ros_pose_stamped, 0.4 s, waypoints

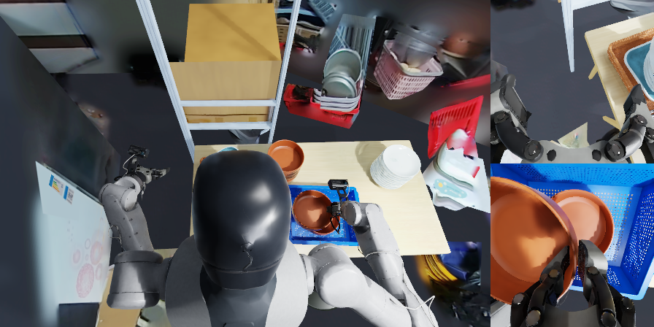R 275 -400 166, 37 10 -92, 1 -99 -10, 10. L 457 339 253, 78 -23 -58, -28 -96 -1, 121. Camera -43 -7 1246, 45 -3 -89, -3 -100 2
right_pose: {position: {x: 0.2752, y: -0.4001, z: 0.1655}, orientation: {x: -0.980, y: 0.003, z: -0.191, w: 0.051}}
right_gripper: {position: 0.0103}
left_pose: {position: {x: 0.4574, y: 0.3392, z: 0.2534}, orientation: {x: 0.879, y: -0.129, z: 0.454, w: 0.062}}
left_gripper: {position: 0.1206}

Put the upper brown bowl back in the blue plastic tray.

right_pose: {position: {x: 0.2736, y: -0.4002, z: 0.1553}, orientation: {x: -0.980, y: -0.001, z: -0.190, w: 0.052}}
right_gripper: {position: 0.0000}
